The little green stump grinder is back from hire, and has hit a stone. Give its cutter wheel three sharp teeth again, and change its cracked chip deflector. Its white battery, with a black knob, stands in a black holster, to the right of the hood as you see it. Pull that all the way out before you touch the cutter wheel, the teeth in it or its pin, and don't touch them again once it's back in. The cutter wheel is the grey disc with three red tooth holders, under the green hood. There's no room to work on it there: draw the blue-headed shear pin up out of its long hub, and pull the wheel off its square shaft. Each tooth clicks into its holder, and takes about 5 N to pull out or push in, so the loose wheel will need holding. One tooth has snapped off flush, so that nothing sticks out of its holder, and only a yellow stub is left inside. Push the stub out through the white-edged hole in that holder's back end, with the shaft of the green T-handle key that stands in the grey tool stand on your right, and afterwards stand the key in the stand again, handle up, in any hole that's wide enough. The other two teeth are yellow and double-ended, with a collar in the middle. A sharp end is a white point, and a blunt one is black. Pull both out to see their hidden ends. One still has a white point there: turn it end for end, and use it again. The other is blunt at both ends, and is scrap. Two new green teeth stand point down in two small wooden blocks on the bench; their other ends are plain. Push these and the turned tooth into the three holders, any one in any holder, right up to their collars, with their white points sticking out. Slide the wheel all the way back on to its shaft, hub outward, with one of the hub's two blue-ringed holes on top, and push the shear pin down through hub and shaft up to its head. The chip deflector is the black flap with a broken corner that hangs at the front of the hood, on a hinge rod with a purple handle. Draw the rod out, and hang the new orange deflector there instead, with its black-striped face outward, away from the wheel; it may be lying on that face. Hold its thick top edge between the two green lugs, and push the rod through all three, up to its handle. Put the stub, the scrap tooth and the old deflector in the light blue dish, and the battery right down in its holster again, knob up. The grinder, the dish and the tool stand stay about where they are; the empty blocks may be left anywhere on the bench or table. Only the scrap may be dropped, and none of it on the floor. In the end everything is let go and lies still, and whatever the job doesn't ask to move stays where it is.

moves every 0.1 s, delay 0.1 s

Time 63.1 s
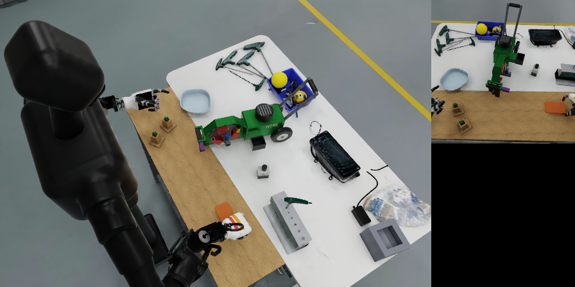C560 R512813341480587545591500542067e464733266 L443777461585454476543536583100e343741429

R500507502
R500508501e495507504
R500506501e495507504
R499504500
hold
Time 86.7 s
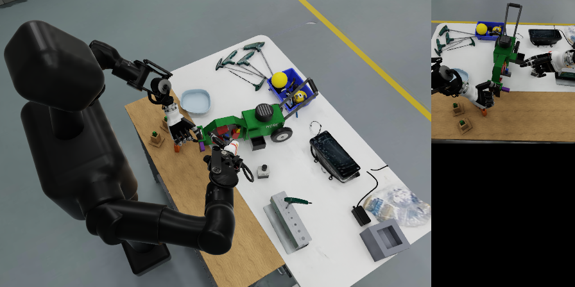C560 R500753402459514590569569520066e499690299 L483788419588516455479598495016e397721466

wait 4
R487508497500502506473
R475516495499505511473
R475517494499505510488
R475517496499505510500
R473520495499506513500
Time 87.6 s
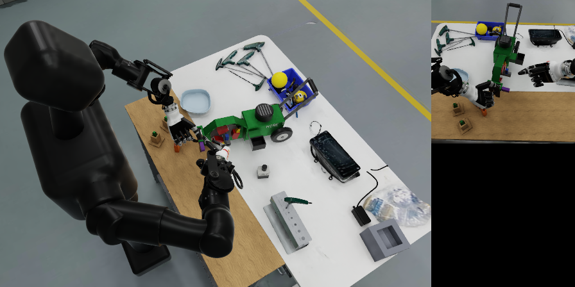C560 R491759400465510593560578515043e499695298 L483788419588516455479598495015e397721466

R478516496499504510500
R480517498499504511490
R478521500499506514490
R479526502498508516500
R485526505498508516500
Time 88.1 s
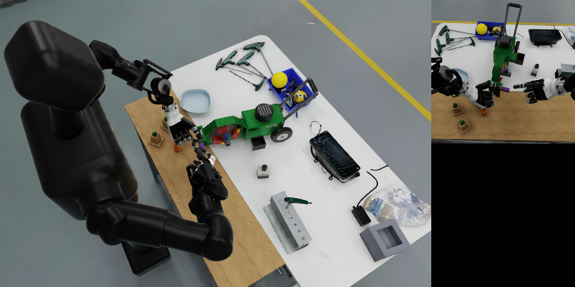C560 R481768399472504596544590509035e499703298 L483788419588516455479598495015e397721466

R491525508499508516500
R494525510499508516500
R497523510499507514500
R499520510499506512500
R501516509499505510500
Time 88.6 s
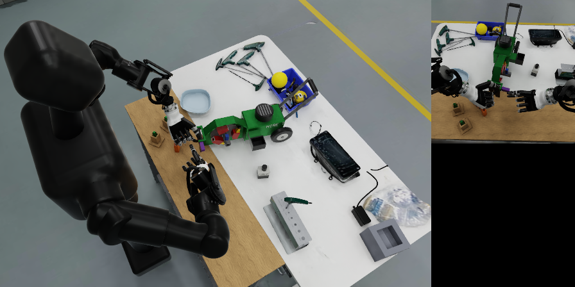C560 R477780404484501599519598502035e497714302 L483788419588516455479598495015e397721466

R500509505500502506500
R500508504500502505500
R500508504499503505500
R500508504499503505500
R500507504500502504500
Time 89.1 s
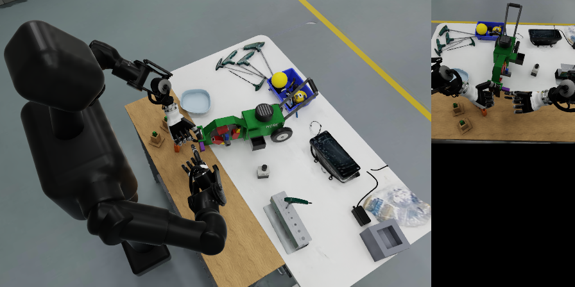C560 R478784406490500599508600501035e495719305 L483788419588516455479598495015e397721466

R500507504500502504500
R500507504500502505500
R500507504500502505500
R501505502
R500502501
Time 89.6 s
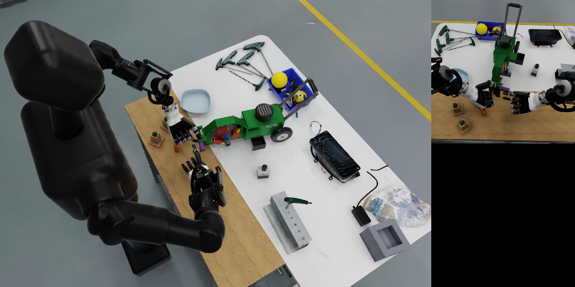C560 R478788408493500600501600501035e494722307 L483788419588516455479598495015e397721466

hold
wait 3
R506500502499500504500
R510500503498500507500
R513499505498500505500
R508499504
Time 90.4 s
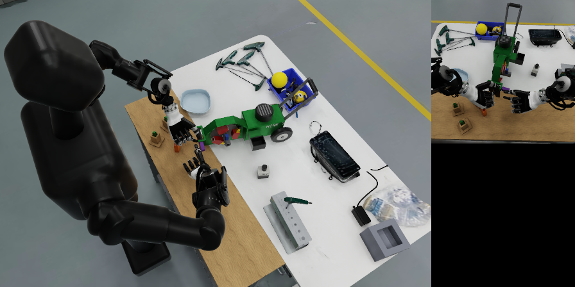C560 R480788409493501600494600498035e494722308 L483788419588516455479598495015e397721466

R506499503500500502500
R506499502499500504500
R509499503499500504500
R509499504499500504500
R508499503499500504500e503492511
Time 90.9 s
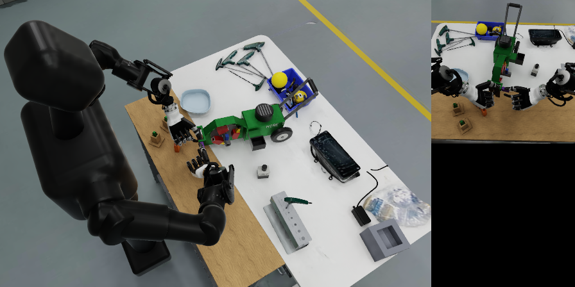C560 R483788410493503600487599496035e494721311 L483788419588516455479598495015e397721466

R505499502e504490509
R503501500
hold
R501500501500500499469
R500500500500500500469
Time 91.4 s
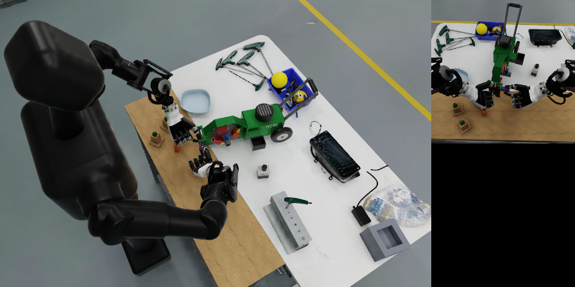C560 R485788410493503600484599496024e495719314 L483788419588516455479598495015e397721466

R500500500500500500492
R500500500500500500492
R500500500500500500492
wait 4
R503500490
R505500479
R507500473
R507500473
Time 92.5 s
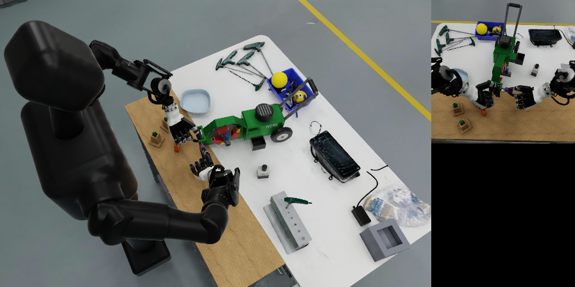C560 R486788405493503600484599496014e496718310 L483788419588516455479598495015e397721466

R506500475
R505501479e503489488
R504501483e503489492
R503500490
R502500492
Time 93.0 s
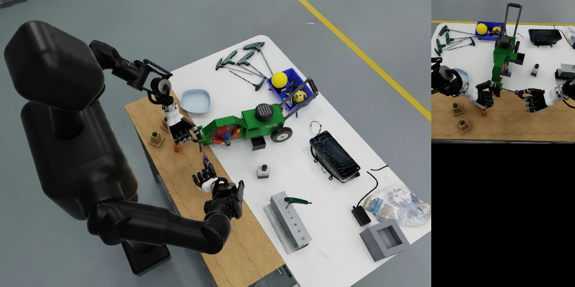C560 R489788395493503600484599496014e497714303 L483788419588516455479598495015e397721466

R502500492
R502500491
R502501491
R501501491e502492500
R500501491e503491501
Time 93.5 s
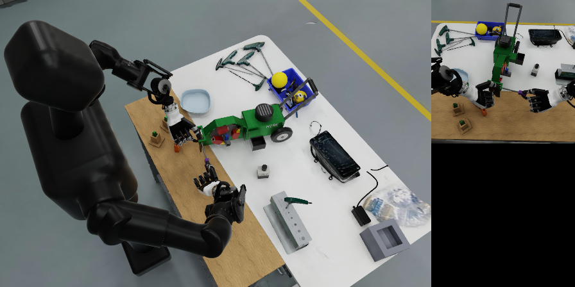C560 R490788392493502600484599496014e497713301 L483788419588516455479598495015e397721466

R502500494
R501500497
hold
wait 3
L488500497
L476500494
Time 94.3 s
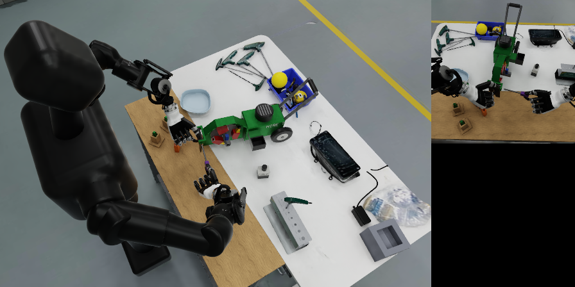C560 R490788389493503600484599496014e498711301 L482788418588516455479598495015e397721467

L471499505503503499490
L473497516507506497490e484478513
L482495530510509495490e491472513
L493488537511511492490
L499491529509507494490
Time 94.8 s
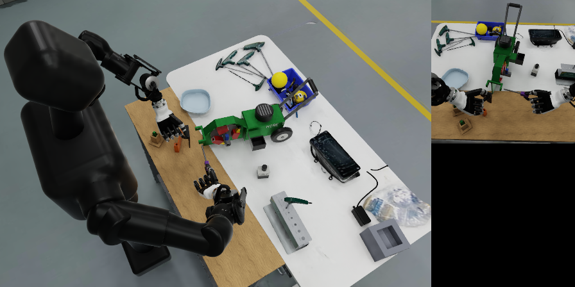C560 R490788389493503600484599496014e498711301 L470787426582516446487599509015e389713471

L497494526509507495490
L494493529511512494490
L495492535513513493490e502476505
L496492533513513493490e504476505
L501489532514513491490
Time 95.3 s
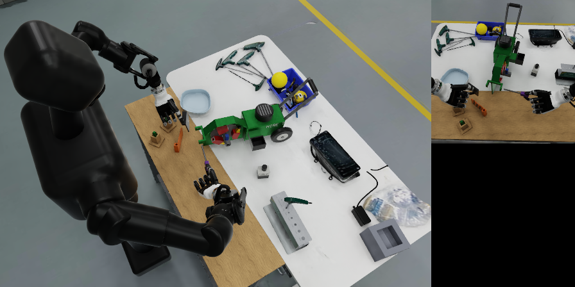C560 R490788389493503600484599496014e498711301 L466785438573520435498596527015e388705474

L498491530513514492490
L495495526513514494490
L496496526513513495490
L497496523512513495490e506485501
L497497523513514495490e507484500
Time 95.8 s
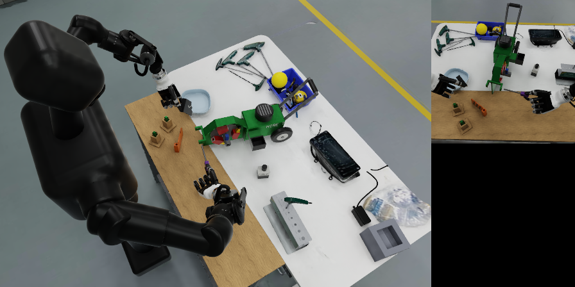C560 R490788389493503600484599496014e498711301 L463784452557529423518587546015e388699474

L502493521514515494490
L500496520513514495490
L497500518512514496490
L497501518513514496490
L497502516513514497490
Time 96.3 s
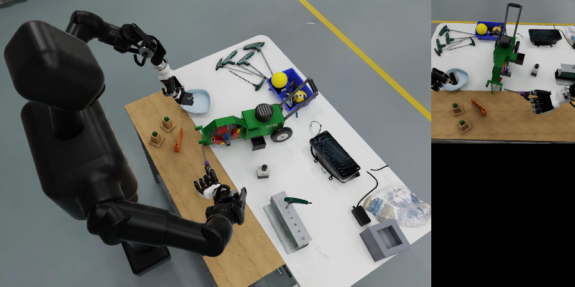C560 R490788389493503600484599496014e498711301 L461784463536546419541570559015e391695474

L498503515513514497490
L499504515513514498490
L499505513513514498490
L500505512513514498490
L500506512513514499490
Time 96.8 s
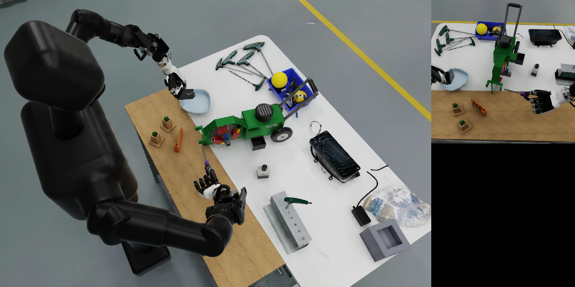C560 R490788389493503600484599496014e498711301 L459786471520563425557555561015e392693474

L501506511514514499490
L502507511514514499490
L502507510513514500490
L502508510514514500490
L504507510514514500490
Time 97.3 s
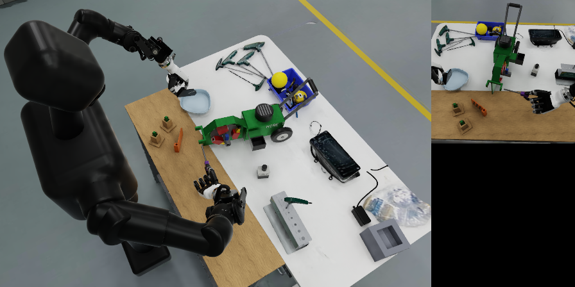C560 R490788389493503600484599496014e498711301 L458791478503581441572539557015e395693474

L504508508514514501490
L505507508514513501490
L505507508515513502490
L507507507515513502490
L509507505515512502490
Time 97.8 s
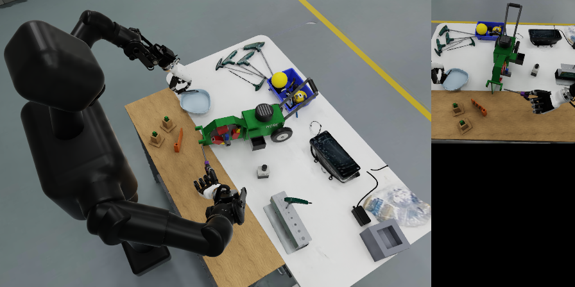C560 R490788389493503600484599496014e498711301 L459795485489594466584527547015e400694472

L509507503515512502490
L509507502515512502490
L509510501513511502490
L508513500510509502490
L505511499507506501490
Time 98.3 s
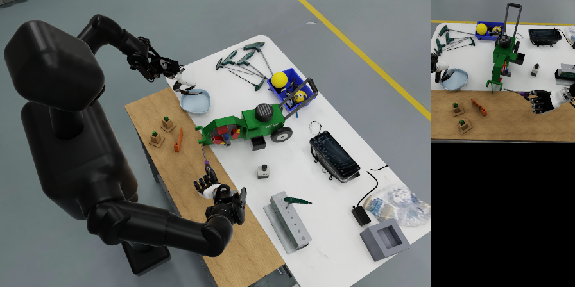C560 R490788389493503600484599496014e498711301 L463799488481598495591519536015e407696470

L502510498503503501490
L501509498
L500509499
L500508499
L500507499
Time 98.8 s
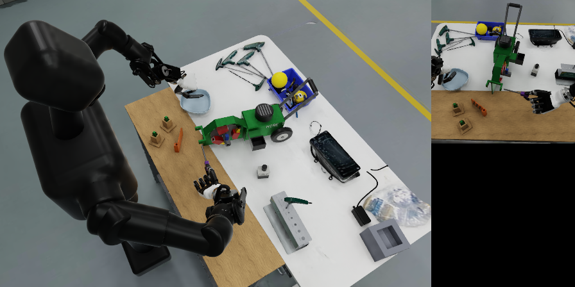C560 R490788389493503600484599496014e498711301 L464803488480598500592519533015e410700468

L500506499
L500507499
L500505499
L500503498
hold
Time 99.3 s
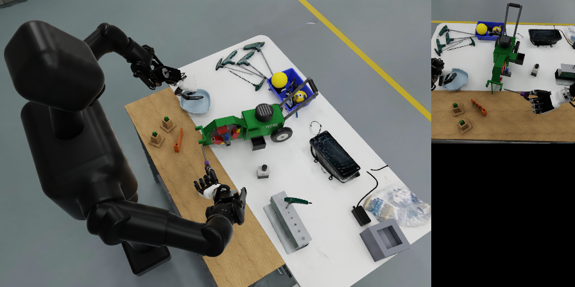C560 R490788389493503600484599496014e498711301 L463806488480598500592519533015e410702467

hold
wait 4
L500500500500500500530
L500500500500500500530
L500500500500500500519
L500500500500500500505
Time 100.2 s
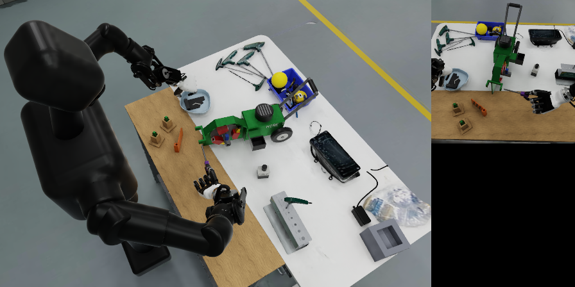C560 R490788389493503600484599496014e498711301 L464806488480598500593519533033e410702467

hold
hold
hold
L502490500
L504480500
L506473502
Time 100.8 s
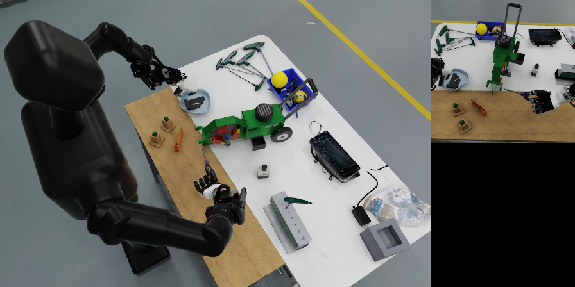C560 R490788389493503600484599496014e498711301 L464803487479598500593519532034e410700468

L507473502
L505479487499503497495
L502486472497507496495
L498490465496508496500
L498493480498504497500
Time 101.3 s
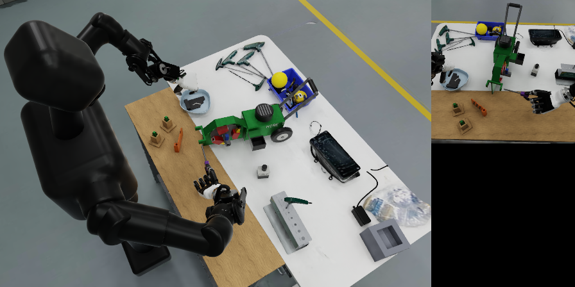C560 R490788389493503600484599496014e498711301 L465795480483599499595517526034e408693469

L498496478498505498494
L498497471497507497494
L497497463496508496500
L497498478498505498500
L497501477497505498500
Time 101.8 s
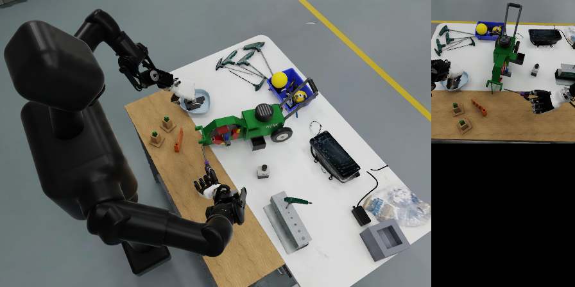C560 R490788389493503600484599496014e498711301 L464793465488599496598512514029e406692470

L497503471496506496500
L495505463495507496500
L495504476497504499500
L495506476497505499500
L496508470496506497500e498514500
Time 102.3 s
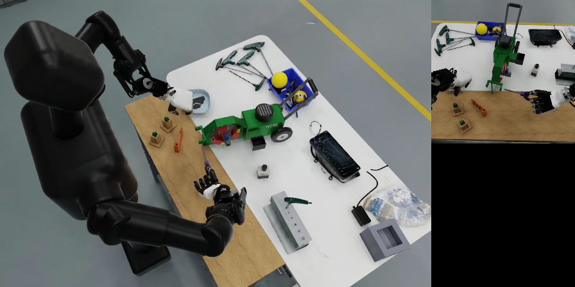C560 R490788389493503600484599496014e498711301 L463795452494599492600507504029e406694470

L494511465495506497500e498518500
L493509476496504499500
L494508480497503499500
L497506481497503498500
L496507481497504499500
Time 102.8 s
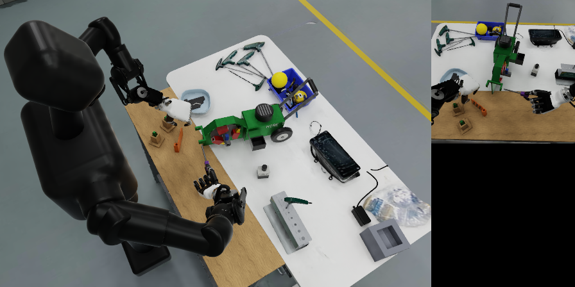C560 R490788389493503600484599496014e498711301 L462798441497599487600502496029e406700470

L497505485498503499500
L498504488e495510500
L498503490498502499500e493510501
L495504493
L496503495
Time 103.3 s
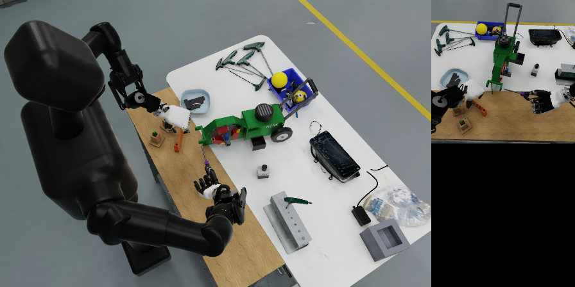C560 R490788389493503600484599496014e498711301 L461800434499599484600500491029e405704469

L498502494499501500500
L499502493
L499502494499501499500e492509501
L499502496e492508501
L495504500
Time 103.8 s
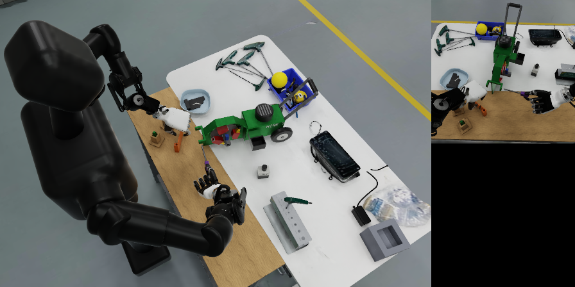C560 R490788389493503600484599496014e498711301 L461801431500598482599498489029e404706469

L498501501
hold
hold
L500505500
L501510499500501501500
L501512497
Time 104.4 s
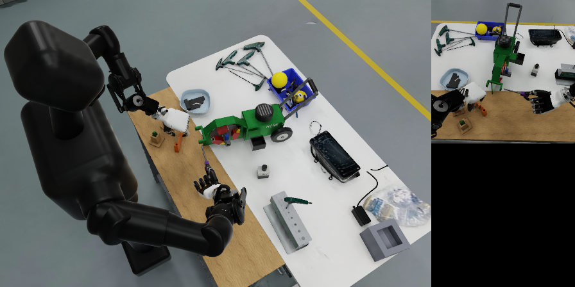C560 R490788389493503600484599496014e498711301 L460803432499598482599499490028e403708469

L500507497e495510499
L499506497e492511500
L497508499500501500500
L497508499
L500506497
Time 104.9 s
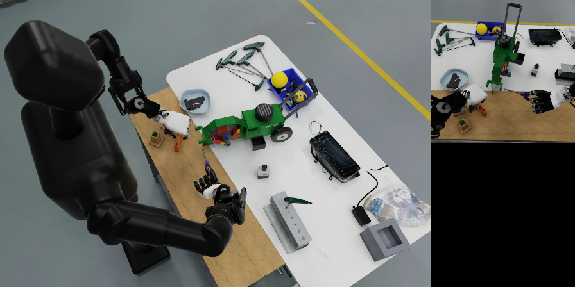C560 R490788389493503600484599496014e498711301 L461806431499598483599499488028e402712468

L500506497
L500506498e493510499
L499504498e492508500
L495504500
L498502500500501501475
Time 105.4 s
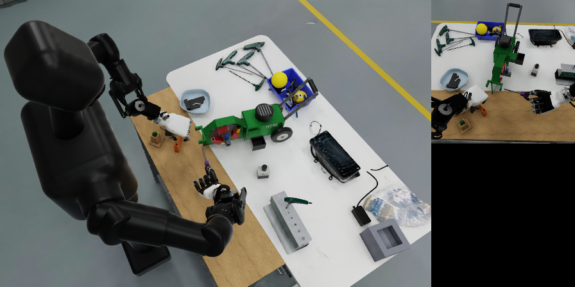C560 R490788389493503600484599496014e498711301 L461808430499598482599498488028e401715468

L500501500500501501475
hold
hold
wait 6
R493486492502506496492 L500488500
R487472484504513492492 L499475500
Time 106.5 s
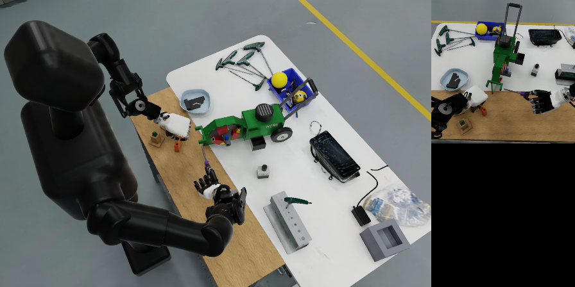C560 R490787389495502600486599497014e498710300 L460808430498598483599500487004e401714468

R489479486503508496492 L502469500494495501500
R496492494 L503470500489491503500e481487510
L502474501487490503500e480490508
L496482500485489505500
L499483500485489505500
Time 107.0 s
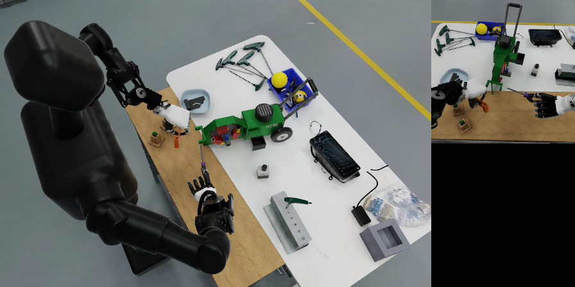C560 R487781385504500600490600501014e497706291 L461795429496594466600504499004e395708472

L502482500486489504500
L501485500486489504500
L501486500486490505500
L501488501486489505500
L502489501486489504500
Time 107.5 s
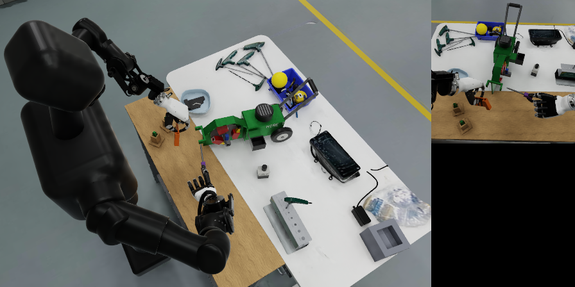C560 R487781385504499600490600501014e497706291 L461787427497580440597516516004e390704474

L500492500486489505500
L500493500486489505500
L501494500486489505500
L500496500485489505500
L500498500485489505500
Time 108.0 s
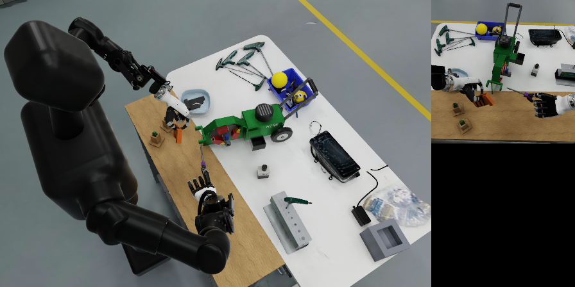C560 R487781385504499600490600501014e497706291 L462783426504561421591531528004e387704474

L500499500486489505500
L500500499486489505500
L500502498486489505500
L499504499485489505500
L499505497485489505500
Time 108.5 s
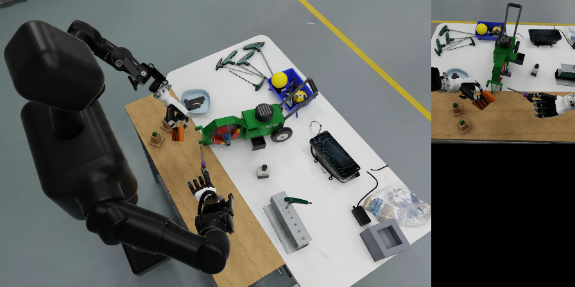C560 R487781385504499600490600501014e497706291 L463782425518536409580549535004e385707474

L499507497485489505500
L500507496485490505500
L500509497485490506500
L500510497485489505500
L500512496485489505500
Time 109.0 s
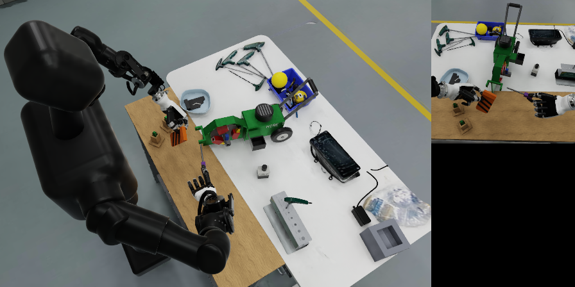C560 R487781385504499600490600501014e497706291 L463785424533515407568564535004e383712472

L499514495485490506500
L499515495485490505500
L500515496486490505500e496521491
L499511497491494504500
L500509497495497503500
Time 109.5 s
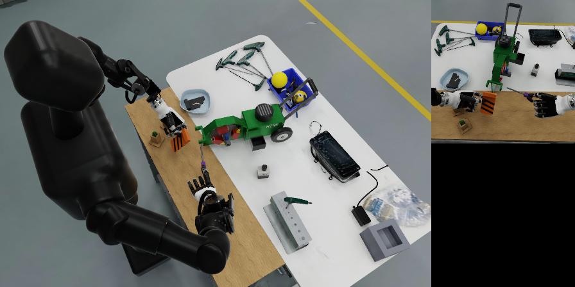C560 R487781385504499600490600501014e497706291 L464791423549496413557577528004e383720469

L505505499496497501500
L507504499496497501500
L505503499497498501500
L504502499498499501500
L505501500
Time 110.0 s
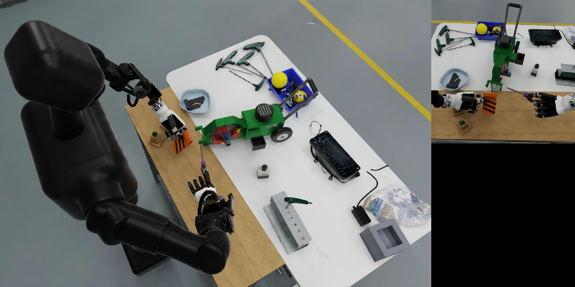C560 R487781385504499600490600501014e497706291 L466794423553492416553581526004e384724467

L506500500
L506499500
L504499500
L502499500
hold
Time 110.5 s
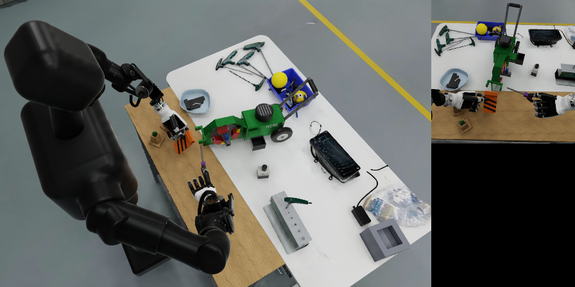C560 R487781385504499600490600501014e497706291 L468794423553492416553581525004e386725467

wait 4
L503499500
L506499501499499500500
L508499503499498500500
L508500503499498501500
L506500499
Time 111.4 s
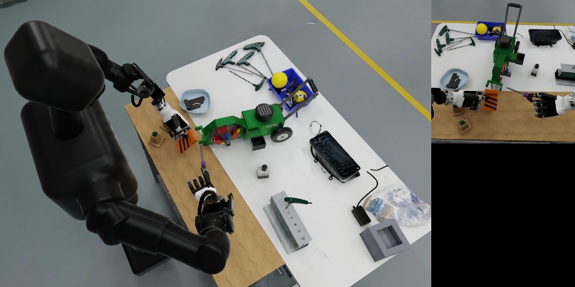C560 R487781385504499600490600501014e497706291 L470794424555491417552582525004e387725466

L503500496
L501500495
L501500495
L502500498501505500500
L504500500500510500500
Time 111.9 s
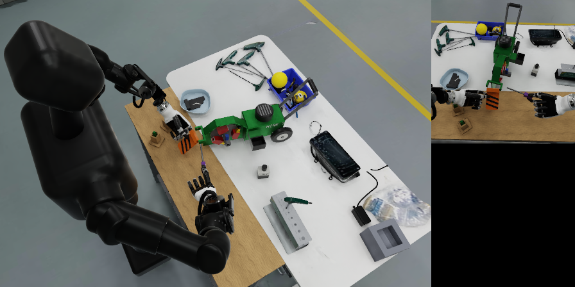C560 R487781385504499600490600501014e497706291 L472794423555491417552582525004e388726466

L506499501500513500500
L506499501500513500500
L507499499500507499500
L508499498
L506500498
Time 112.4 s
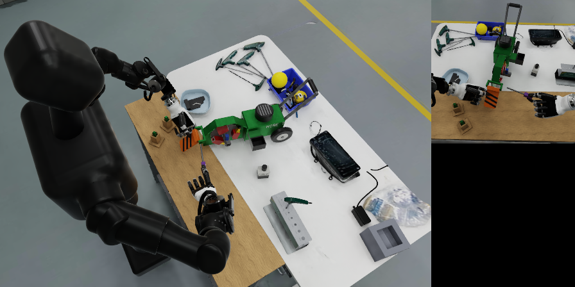C560 R487781385504499600490600501014e497706291 L474794425541492409555582517004e397726464

L506499498
L506499498
L506499498
L504499498
L502498498
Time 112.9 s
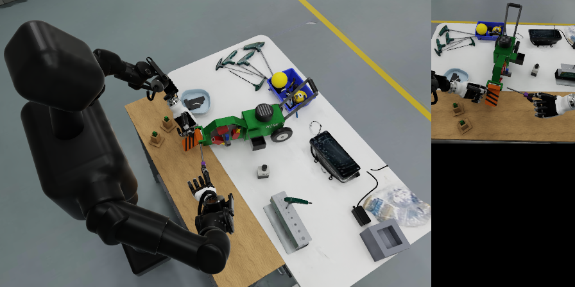C560 R487781385504499600490600501014e497706291 L476794425541492409555582517004e399726462

L500498497
L500498497
L500498497
L500498497
L500499498
L500499499
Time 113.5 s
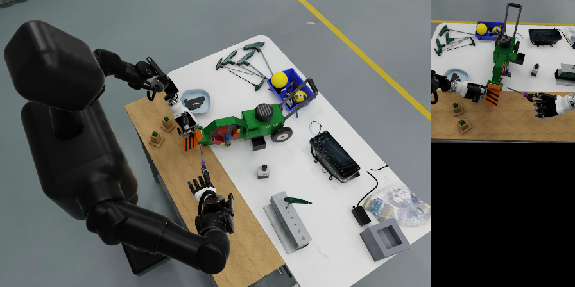C560 R487781385504499600490600501014e497706291 L476794425541492409555582517004e399726462

hold
hold
R505508500499496502492
R508514500499493503492
R511515500498494503492
R507512499498495503492
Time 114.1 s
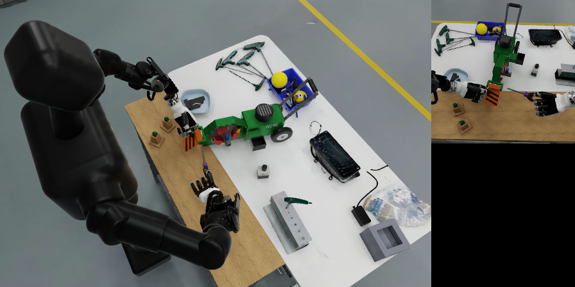C560 R489784385497500600487599500014e497707294 L476794425541491409555582517004e399726462

R504509503499497502492
R501507506
R499505506499498501492
R499505506e502500514
R500503505e502497512
